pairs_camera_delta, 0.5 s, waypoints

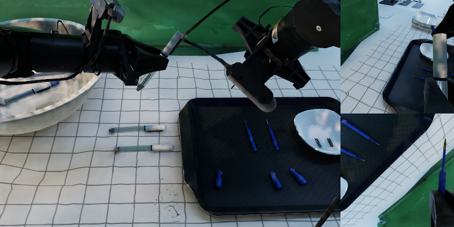R 152 -87 518, -9 10 99, -73 -69 1, 6. L -21 -96 491, 88 -4 47, 39 63 -68, 13. Camera 518, 3 -67 -74

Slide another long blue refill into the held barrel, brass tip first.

R: position x=-38 y=-99 z=-76 rotation rx=+23.2 ry=-5.2 rz=-6.8 grip=-6 | L: position x=+0 y=+0 z=+0 rotation rx=-0.1 ry=-0.1 rz=+0.0 grip=-13
